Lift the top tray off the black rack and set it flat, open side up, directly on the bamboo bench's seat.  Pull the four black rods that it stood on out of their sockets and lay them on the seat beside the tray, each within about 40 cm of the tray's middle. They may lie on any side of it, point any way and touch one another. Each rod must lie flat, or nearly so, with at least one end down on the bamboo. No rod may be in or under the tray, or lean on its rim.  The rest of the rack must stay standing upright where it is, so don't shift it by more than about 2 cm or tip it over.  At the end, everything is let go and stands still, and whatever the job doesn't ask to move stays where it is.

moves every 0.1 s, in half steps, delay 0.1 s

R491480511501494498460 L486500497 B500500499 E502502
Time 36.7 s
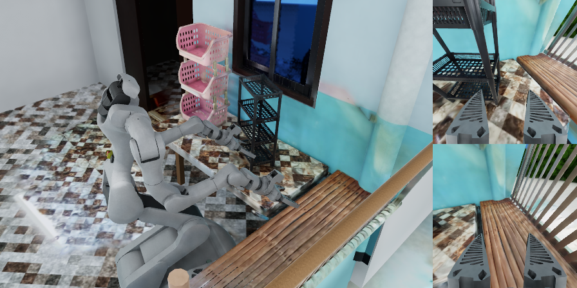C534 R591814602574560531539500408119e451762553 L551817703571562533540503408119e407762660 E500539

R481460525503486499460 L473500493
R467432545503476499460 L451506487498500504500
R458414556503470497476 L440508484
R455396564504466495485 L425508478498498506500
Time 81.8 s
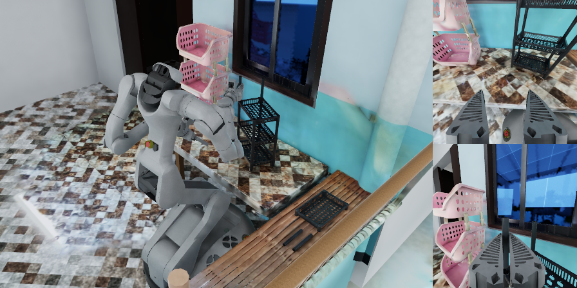C534 R535745774532503595595499468016e508757610 L478819733545571554574504433119e372753639 E500539

R503496500
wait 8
R494500475
R489500449500502500490
R481512411497506500490
R474514384496506501490
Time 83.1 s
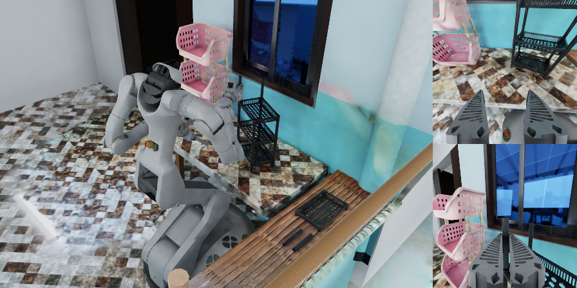C534 R534743765534503594594499466016e508759602 L478819733545571554574504433119e372753639 E500539

R476524366494506503490
R483532359492506503490
R496546357487506504490
R507556360487506504490e473506369
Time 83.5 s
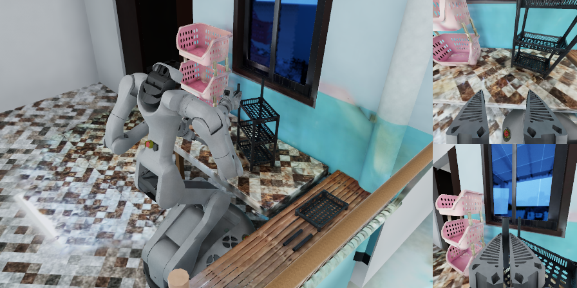C534 R532746739538507592592500462016e505764581 L478819733545571554574504433119e372753639 E500539

R522570367486504506490e476496371
R528582373483504509490
R537590384480504509490
R544594394480502509490
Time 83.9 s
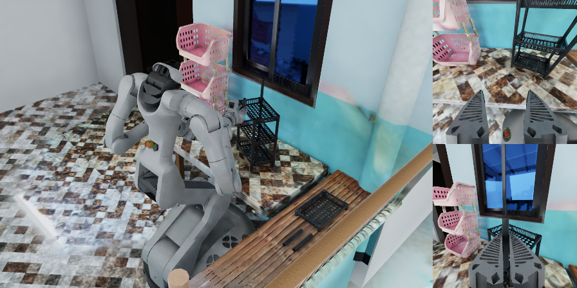C534 R540758714542518589590500457016e503762558 L478819733545571554574504433119e372753639 E500539

R549596397480502509490
R549596397480502511490
R547594397479504513490
R545594395477504514490
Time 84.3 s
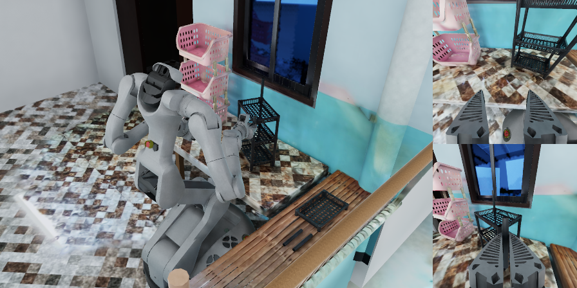C534 R553774694544532584589500454016e505755541 L478819733545571554574504433119e372753639 E500539

R542594395476504516490
R541598391473504516490e490468451
R539598387470506518490e490474462
R535600385470506521490
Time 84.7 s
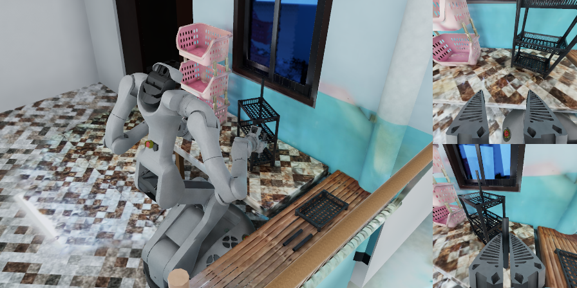C534 R565789673543550576586502450016e506748531 L478819733545571554574504433119e372753639 E500539

R535596385470506521490
R537594384469508523490
R535590383466508525490
R537586381465508524490
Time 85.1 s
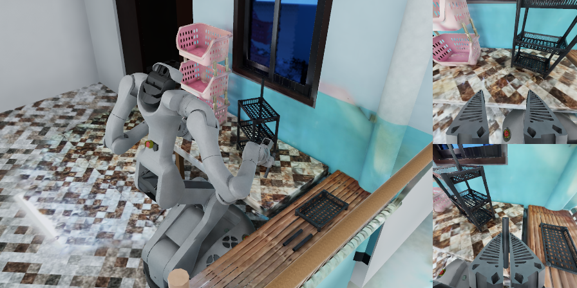C534 R573807651536571561583505444016e510744529 L478819733545571554574504433119e372753639 E500539

R544578380463510526490e547500524
R542576381463512526490e559494528
R547570383463512526490
R545572378462512527490
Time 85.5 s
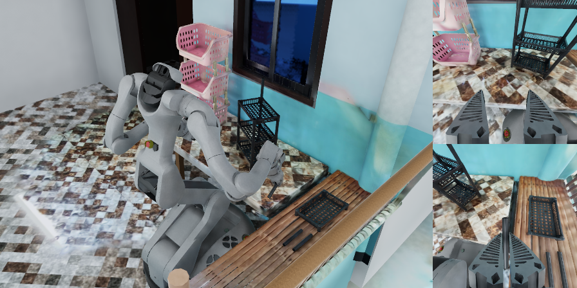C534 R580823628524590537577505437016e520742534 L478819733545571554574504433119e372753639 E500539

R547568380463512526490
R549566383465512524490e589458538
R548570395469512523490e583460544
R564568405472512517490
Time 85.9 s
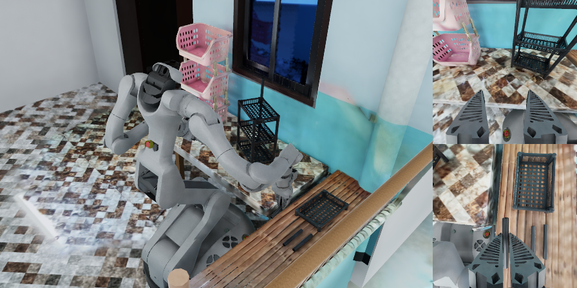C534 R585840604506599512572504430016e534739542 L478819733545571554574504433119e372753639 E500539

R554564438480508511490
R538558470487506507490
R521550487493504504490
R514540497497504503490e518494524
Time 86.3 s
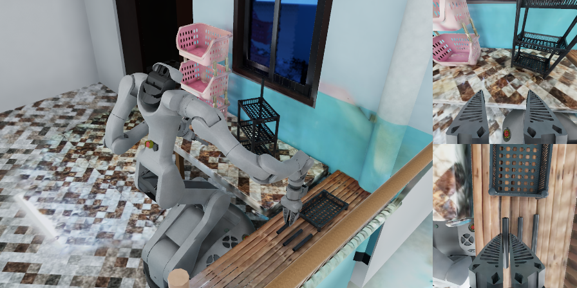C534 R591853594499600500569501428015e542739552 L478819733546571554574504433119e372753639 E500539

R510530499e517488511
R523514500
R511512500499502499490
R506514494
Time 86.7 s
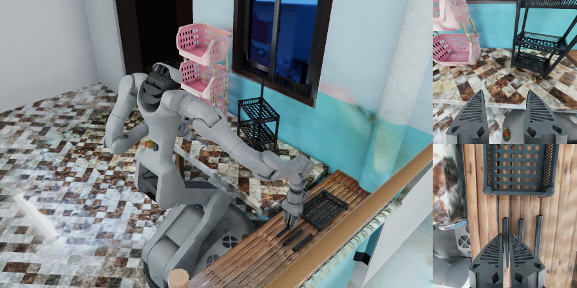C534 R592858594498600499568501427015e544738555 L478819733546571554574504433119e372753639 E500539

R503508494499500499521e508490500
R501504493500500500521e510484493
R514498497500500497519
R508498500
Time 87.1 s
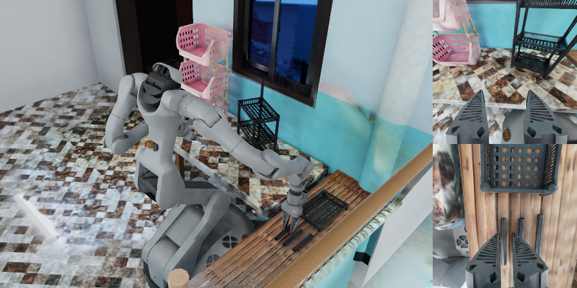C534 R593859594498600498568500427035e545738555 L478819733546571554574504433119e372753639 E500539

hold
R501502496
R499502496
R499502496
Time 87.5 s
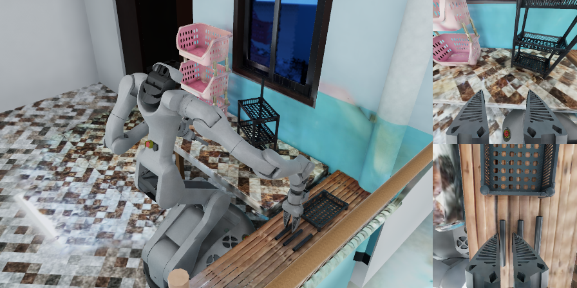C534 R593859594499600498568500427035e545736554 L478819733546571554574504433119e372753639 E500539

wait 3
R499478504501500499500
R497454508503500497500
R497420523510496493515
R492402531514494489515
R487400552518494479508
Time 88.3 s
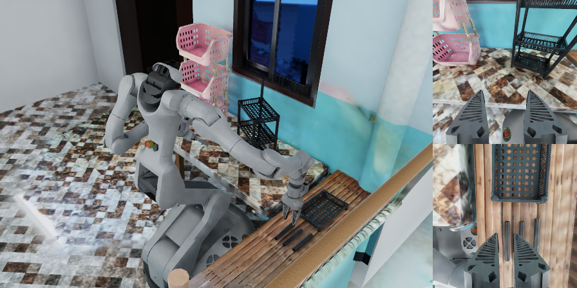C534 R593844601504600507569503427048e545729545 L478819733545571554574504433119e372753639 E500539

R482410569523492475500
R473424581527490473500
R473432583528490472500
R458442588527490473500
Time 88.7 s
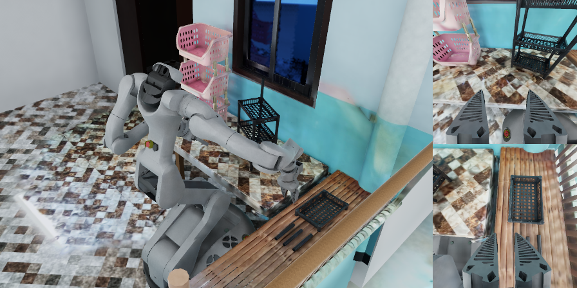C534 R593823621523593528572503431049e540717531 L478819733545571554574504433119e372753639 E500539

R449444593531490472500e421558449
R444442602532490473500e409592458
R452434605534494477500
R476420615534496475500
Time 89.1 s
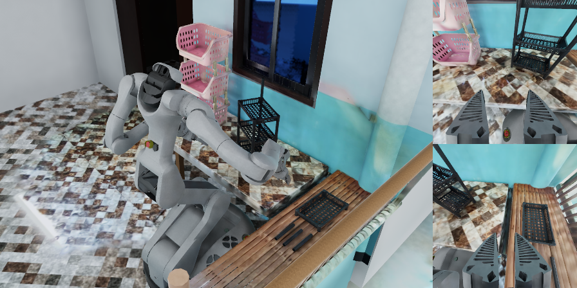C534 R585811640538579549577501437049e530723525 L478819733545571554574504433119e372753639 E500539

R480418616533496476500
R486410619531494475500e473556518
R493402620533494473500e476564530
R492402622531496477500
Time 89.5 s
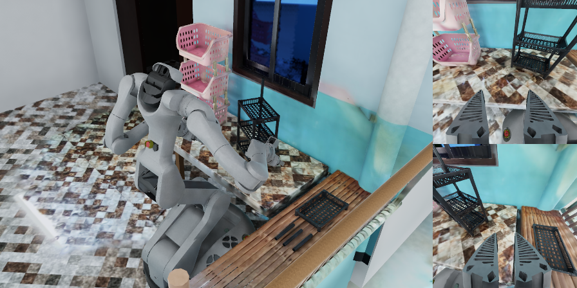C534 R580797662547560565580501440049e525733527 L478819733545571554574504433119e372753639 E500539

R494398622531496477500
R499392623530496476500
R496396620527496479500
R496392623528496480500
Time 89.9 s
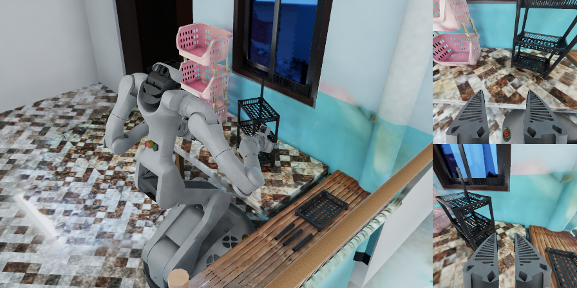C534 R575782684551540576583500444049e522744537 L478819733545571554574504433119e372753639 E500539

R497396622527498482500e489562588
R497400619525498483500e487558595
R493404617524496484500
R490414620521496487500
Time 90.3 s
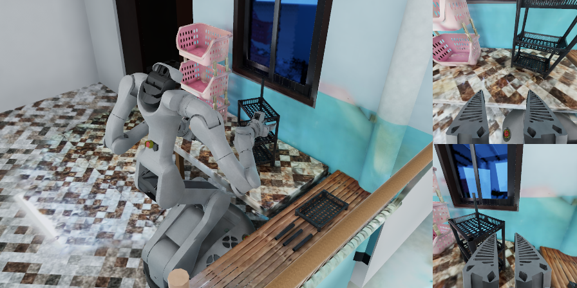C534 R573765707553522582584500446049e521755555 L478819733545571554574504433119e372753639 E500539

R490418626521496487500
R489428633518496487500
R487438634516496490500
R486452639513496493500
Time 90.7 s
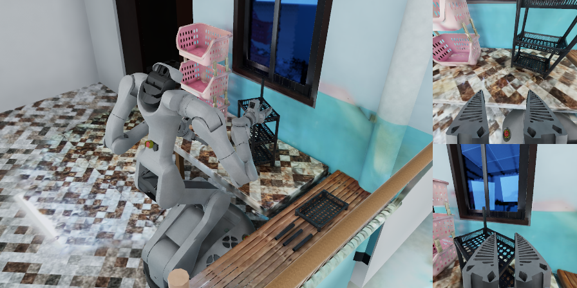C534 R569755732551509585586499449049e519759576 L478819733545571554574504433119e372753639 E500539

R485464640511496494500e479498629
R483478636507494496500e475488624
R479490632504494499500
R483494610
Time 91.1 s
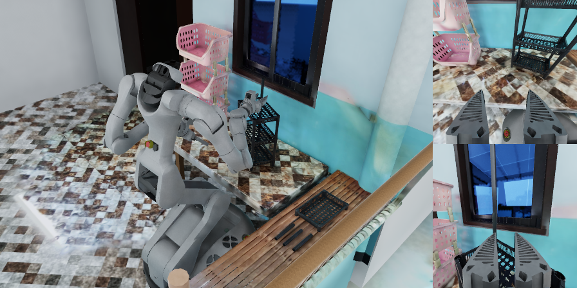C534 R565754758548505587588500452049e516758598 L478819733545571554574504433119e372753639 E500539

R486490593503496497500
R490490569
R493490550
R496490527
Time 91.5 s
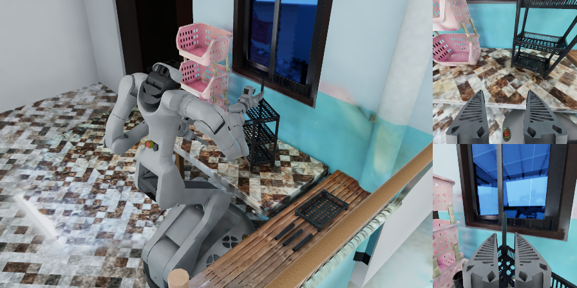C534 R563755772547504588588500453049e513754612 L478819733545571554574504433119e372753639 E500539

R497490511
R499490504
R500492503
R500492503
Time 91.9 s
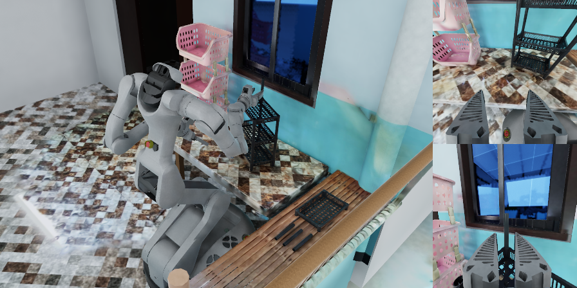C534 R563754773547503588588500453049e513753614 L478819733545571554574504433119e372753639 E500539

R500494503
hold
hold
hold
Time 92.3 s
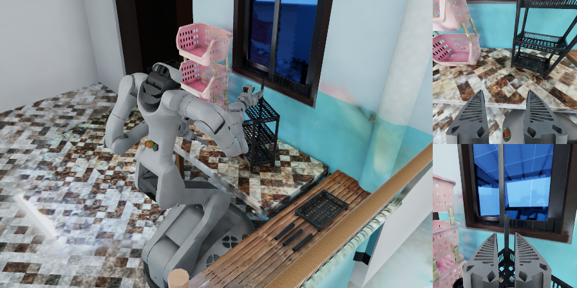C534 R563754774547503588588499453049e513752616 L478819733545571554574504433119e372753639 E500539

hold
R513502518
R525502540
R531496545
R530490544
R524490533
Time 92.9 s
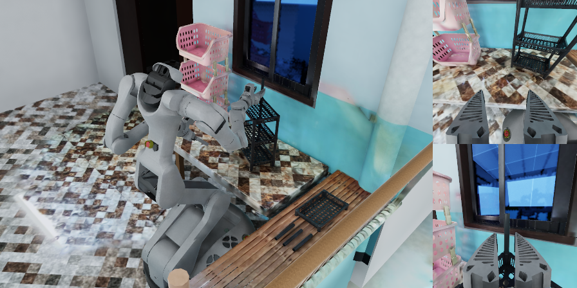C534 R568755782546504588589498454049e513748622 L478819733545571554574504433119e372753639 E500539

R518490524
R513494516501500501491
R511494511501500501491
R508494506501500501460
